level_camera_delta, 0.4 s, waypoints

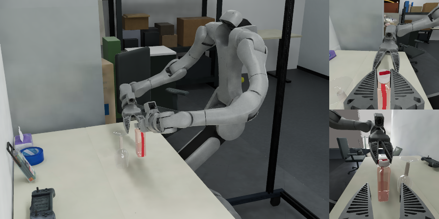R -141 764 1794, 25 31 -92, -97 0 -26, 85. L -118 707 1728, -38 38 84, 91 -1 42, 37. Camera 898, 0 34 94, 100 0 0

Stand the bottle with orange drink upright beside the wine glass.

R518530443500496500486 L500500500500500500463
